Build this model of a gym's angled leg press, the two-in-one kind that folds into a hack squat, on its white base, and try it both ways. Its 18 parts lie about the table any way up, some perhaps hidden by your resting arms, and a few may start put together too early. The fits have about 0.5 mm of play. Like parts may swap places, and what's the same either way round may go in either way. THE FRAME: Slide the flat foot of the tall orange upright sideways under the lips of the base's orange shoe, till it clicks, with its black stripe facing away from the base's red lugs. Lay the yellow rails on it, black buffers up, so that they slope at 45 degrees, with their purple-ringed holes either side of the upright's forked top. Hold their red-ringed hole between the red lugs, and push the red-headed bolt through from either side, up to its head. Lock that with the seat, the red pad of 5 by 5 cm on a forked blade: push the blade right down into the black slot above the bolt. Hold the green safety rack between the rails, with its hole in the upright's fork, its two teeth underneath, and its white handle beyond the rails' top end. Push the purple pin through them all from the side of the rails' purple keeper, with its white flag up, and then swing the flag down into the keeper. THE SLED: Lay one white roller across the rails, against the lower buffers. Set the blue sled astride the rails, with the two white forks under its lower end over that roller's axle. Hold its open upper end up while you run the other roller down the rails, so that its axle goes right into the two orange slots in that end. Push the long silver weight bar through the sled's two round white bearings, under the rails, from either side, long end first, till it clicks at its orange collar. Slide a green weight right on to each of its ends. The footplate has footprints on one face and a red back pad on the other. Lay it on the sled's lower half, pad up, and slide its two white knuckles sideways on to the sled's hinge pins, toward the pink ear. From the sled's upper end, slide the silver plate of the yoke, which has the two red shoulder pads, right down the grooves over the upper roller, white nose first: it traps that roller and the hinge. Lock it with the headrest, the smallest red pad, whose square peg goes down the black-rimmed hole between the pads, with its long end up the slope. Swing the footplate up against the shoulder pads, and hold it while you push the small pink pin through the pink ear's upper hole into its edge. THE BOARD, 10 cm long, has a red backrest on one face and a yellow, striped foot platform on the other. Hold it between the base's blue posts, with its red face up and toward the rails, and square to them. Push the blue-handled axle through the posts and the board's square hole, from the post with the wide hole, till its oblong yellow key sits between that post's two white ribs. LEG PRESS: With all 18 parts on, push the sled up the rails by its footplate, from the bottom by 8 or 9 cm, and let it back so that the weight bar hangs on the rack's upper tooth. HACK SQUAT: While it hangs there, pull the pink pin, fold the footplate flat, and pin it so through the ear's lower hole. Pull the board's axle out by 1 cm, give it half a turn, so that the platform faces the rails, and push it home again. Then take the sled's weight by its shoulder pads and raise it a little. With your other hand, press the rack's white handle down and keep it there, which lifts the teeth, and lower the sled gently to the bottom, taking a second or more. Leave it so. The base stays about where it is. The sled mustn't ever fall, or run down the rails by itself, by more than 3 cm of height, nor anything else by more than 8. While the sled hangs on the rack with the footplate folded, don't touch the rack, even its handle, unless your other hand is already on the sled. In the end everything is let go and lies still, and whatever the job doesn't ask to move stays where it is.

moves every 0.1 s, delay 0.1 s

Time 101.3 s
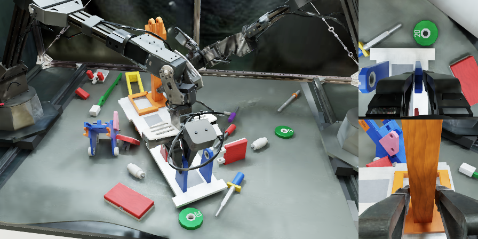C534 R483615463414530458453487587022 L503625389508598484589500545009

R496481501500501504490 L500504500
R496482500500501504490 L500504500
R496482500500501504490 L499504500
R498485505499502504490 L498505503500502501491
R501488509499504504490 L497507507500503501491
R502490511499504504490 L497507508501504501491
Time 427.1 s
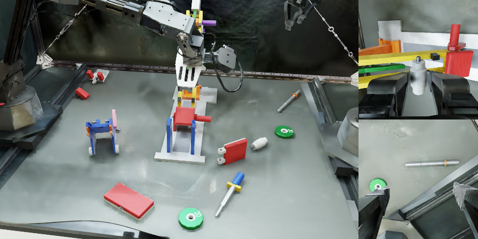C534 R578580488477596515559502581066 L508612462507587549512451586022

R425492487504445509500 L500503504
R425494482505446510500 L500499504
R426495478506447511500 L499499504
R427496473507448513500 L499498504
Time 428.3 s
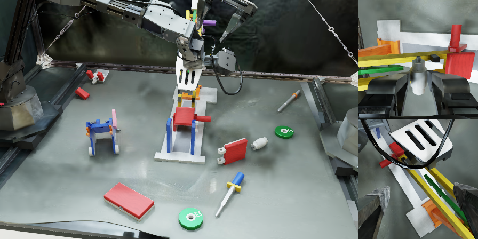C534 R520578466453583471422476557066 L508614462507587550512450586022

R496495498
R496495497
R497495497
R497495497
R497496497
R497496497 L500498500
R497495497
R497496498
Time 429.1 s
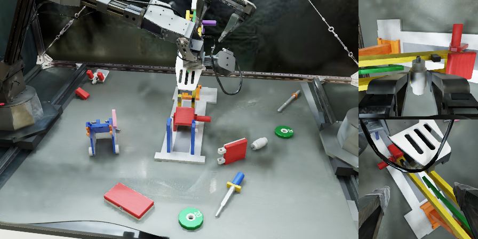C534 R519578466452583471422475557066 L508614463507587550511450586022

R498497498 L501498500
R498497498 L501498500
R498497499
R498497498
R498497498
R498497498 L500498499
R498497498 L500498499
R498497498
R499498499
R499498500
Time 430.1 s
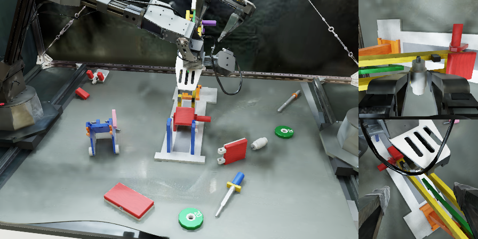C534 R518578466452583471422474557066 L508614463507587550511450586022

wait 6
L500503500
L500506500
L501505500
L500507500
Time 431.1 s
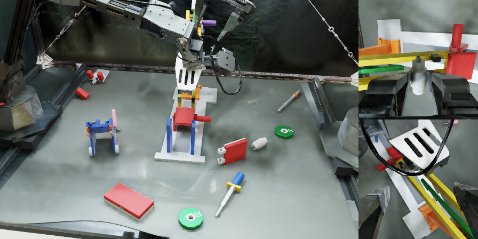C534 R518577466451582471422474556066 L508614463507586550511450586022

L500510500
L500509500
L500507500
L500506500
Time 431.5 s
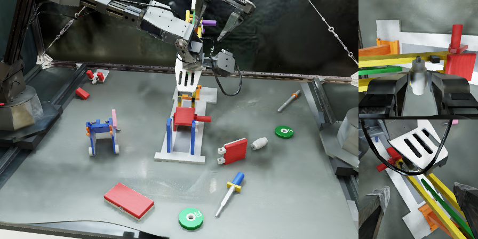C534 R518577466451582471422474556066 L508615463508586550511450586022

L500506500
L500506500
L500506500
L500506500
L500506500
L500505500
L500504500
L500505500
L500503500
L500502500
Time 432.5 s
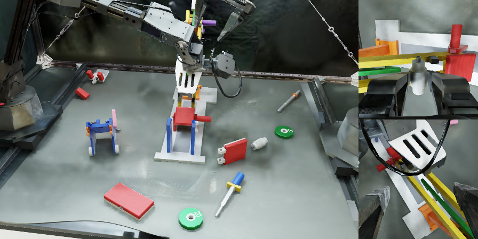C534 R518577466451582471422474556066 L508616463507586550511450586022

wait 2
L500503500
L500504500
L500505500
L499505500
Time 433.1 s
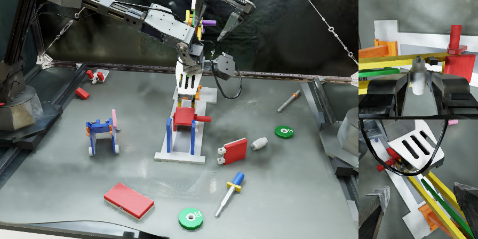C534 R518577466451582471422474556066 L508617463508587550511450586022

L499504501
L499503501
hold
L498501501
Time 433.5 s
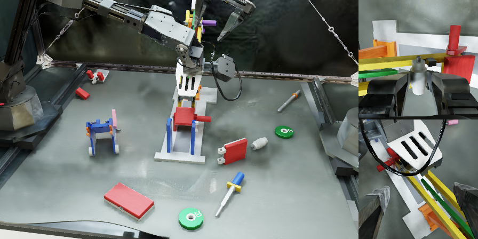C534 R518577466451582471422474556066 L508618463507587549511450586022

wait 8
L501502500
L500504500
L500506501
L500506500
L500506500
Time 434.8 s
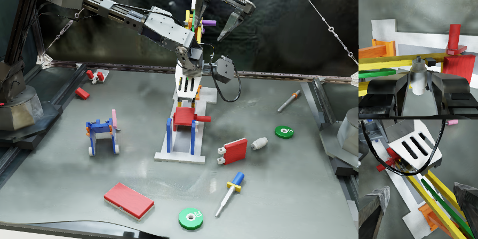C534 R518577466451582471422474556066 L508620463508587550511450586022

L500507500
L500505500
L501504500
L500500500
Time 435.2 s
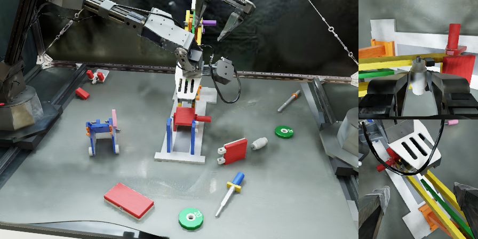C534 R518577466451582471422474556066 L508620463508587550511450586022

L500500500
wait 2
L500501500500500500528
L500501500500500500528
L500501500500500500522
L500501500500500500505
hold
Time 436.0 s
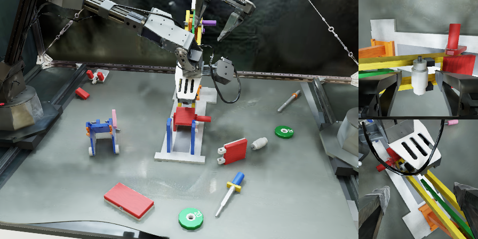C534 R518577466451582471422474556066 L507620463508586550511450586048

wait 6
L499496497
L499491495
L499484491
L501479488
L502473483
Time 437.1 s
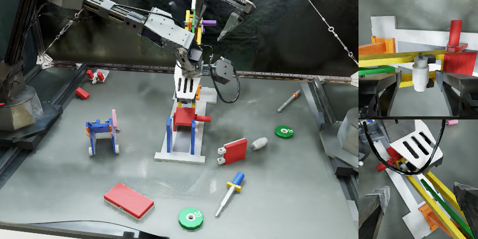C534 R518577466451582471422474556066 L506619463505586550510449586048

L502468481
L502473485499502497500
L503481491499502497500
L503487495
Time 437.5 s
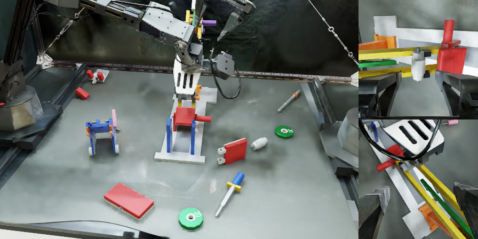C534 R518577466451582471422474556066 L506614459505586551511449585048

L503487496
L503487496
L503488496
L503488496
L503488496
L503490496
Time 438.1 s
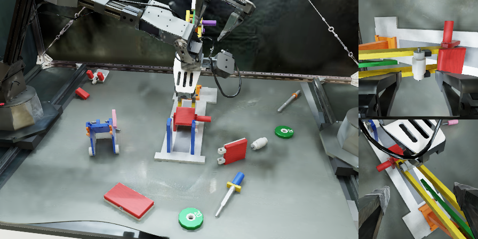C534 R518577466451582471422474556066 L506613459506586550511449586048

L502492496
L502492496
L502492496
L502493496
L502493496
L502493496
L502493496
L502493496
L502494497
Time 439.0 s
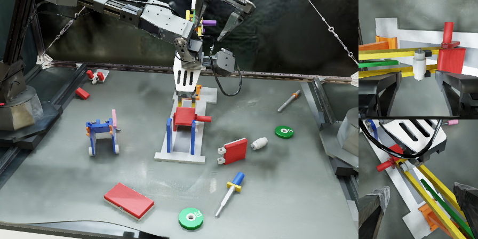C534 R518577466451582471422474556066 L506612458507586550510450586048

L501496499
L501497499
L501497499
L501497499
L500498499
L500498499
L500498500
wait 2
L489487496498498501493
L478476493496495502493
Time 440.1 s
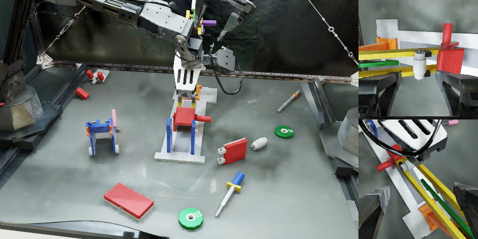C534 R518577466451582471422474556066 L506611458507587549510450586047

L455482498493490503500
L438496504489486504500
L428510512487480505500
L425518519486476506500
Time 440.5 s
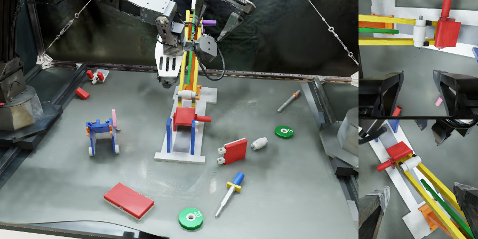C534 R518577466451582471422474556066 L491605457499591541501459591042

L425523519484471507500
L425524516482467508500
L430523510480463508500
L435521505479461508500
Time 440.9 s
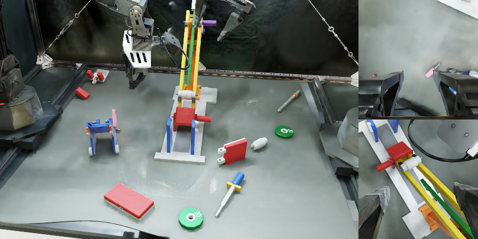C534 R518577466451582471422474556066 L465611463482597518470477593042

L444517499479460508500
L451514493478460508500
L462510488478461507500
L471506485478460506500
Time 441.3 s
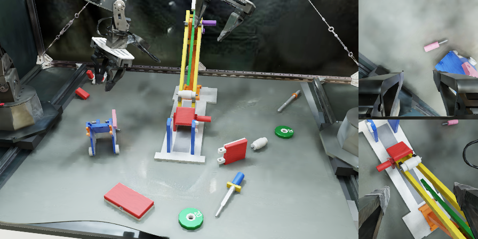C534 R518577466451582471422474556066 L446615463476596483431495572042

L484502482478460506500
L494500482478459505500
L515498484477460506500
L532495487477460506500
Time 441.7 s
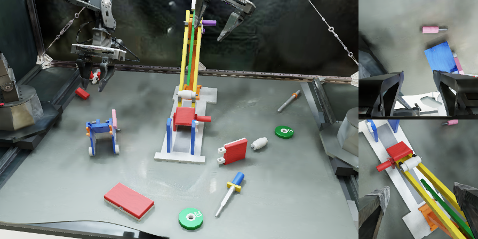C534 R518577466451582471422474556066 L442614458489587451405505530042

L539506483479467506500
L542516479482473505500
L528523478488484505500
L513525477493492505500
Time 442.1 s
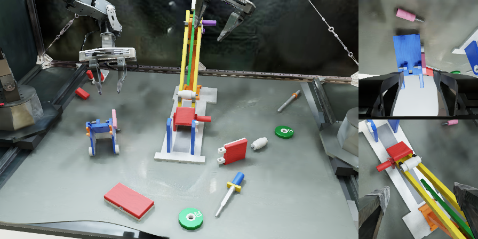C534 R518577466451582471422474556066 L455615452509575434400504492042

L502519483496497504500
L498513491497498504500
L496509495497499504500
L496508496497499504500
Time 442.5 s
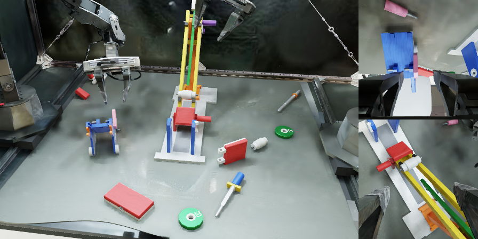C534 R518577466451582471422474556066 L458618448511573433401504488042

L496508496497499504500
L496508497497499504500
L496508497497499504500
L496508497497499504500
L496508496497499504500
L496508496497499504500
L496508496497499504500
L496508496496499504500
L496508497497499504500
L496506498498499503500
L497505498498500503500
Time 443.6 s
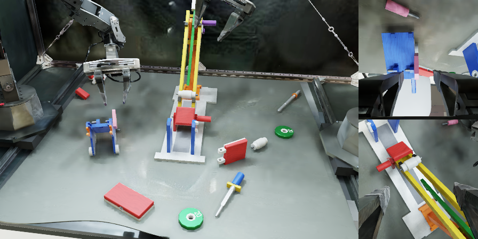C534 R518577466451582471422474556066 L458619448510573432401503488042

L497504498498500503500
L498504498498500502500
L498504498
L498504498
L498504498498499502500
L498504498498499502500
L498504499498499503500
L497504499498500503500
L497504499
L498504499
L498504499
L499504499
L499506497
L499508495
L499509495
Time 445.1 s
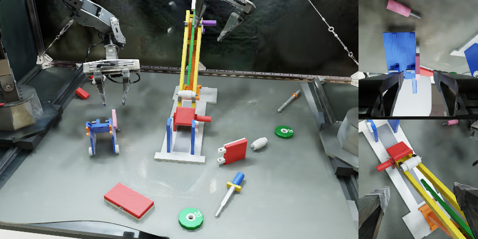C534 R518577466451582471422474556066 L458619447510572431401502488042

L498509493
L498510492
L497509492
L497509492
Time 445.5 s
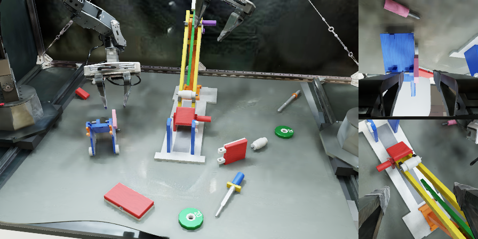C534 R518577466451582471422474556066 L458621446510572432401502487042

L498510492
L497510492
L498510492
L497510492
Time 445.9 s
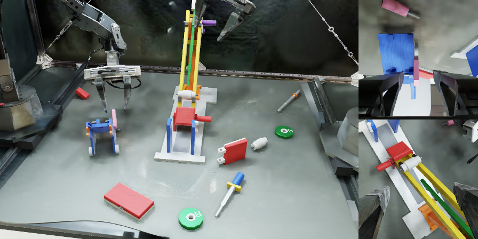C534 R518577466451582471422474556066 L458623444510572432401502487042

L497510493
L497510492
L497510492
L496509492
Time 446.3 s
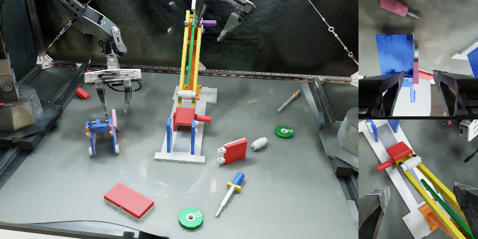C534 R518577466451582471422474556066 L459625443510572432401502487042

L497509492
L497510492
L497510493
L497510492
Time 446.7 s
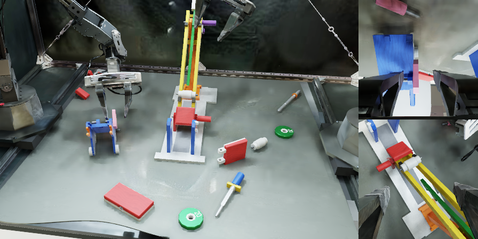C534 R518577466451582471422474556066 L459626441510572432401502487042

L497510493
L496508494
L496506496
L496505497
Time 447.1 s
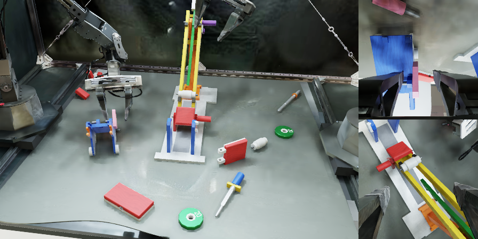C534 R518577466451582471422474556066 L459628440510572431401502487042

L496505497
L496505497
L496505497
L496505497
L495505497
L496505497
L496505497
L496505497
L496505497
L496505497
L497503497
L498502498
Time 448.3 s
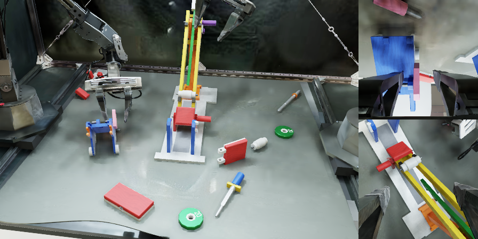C534 R518577466451582471422474556066 L459628439509572431401501487042

hold
hold
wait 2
L499500500500499500460
L499500500500499500460
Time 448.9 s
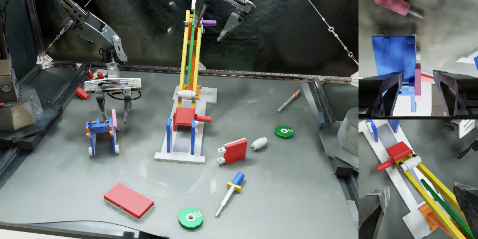C534 R518577466451582471422474556066 L458629439509571431401500487035

L500500501500500500473
L501499501500500500492
L500499501500500500493
L500499501500500500493
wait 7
R509503490498503495472 L501493500
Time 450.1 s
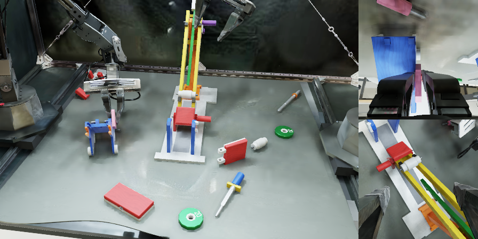C534 R518577466451582471422474556066 L458629439508571430401499488008

R518504481497505491472 L500487500
R526522468497509487484 L501488500
R530540461497511485500 L502493500
R533552459499511486500 L503496501
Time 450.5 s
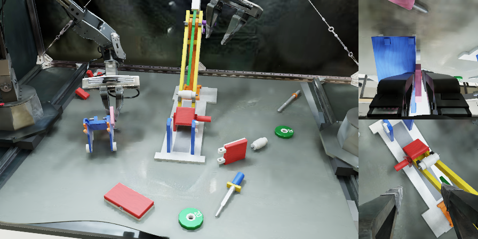C534 R524582459459586471424485564039 L457627439508571430401499488008

R536556461501510487500 L503497501
R539557465502510488500 L503497501
R541558468502509488500 L503497501
R542559472503507489500 L503497501
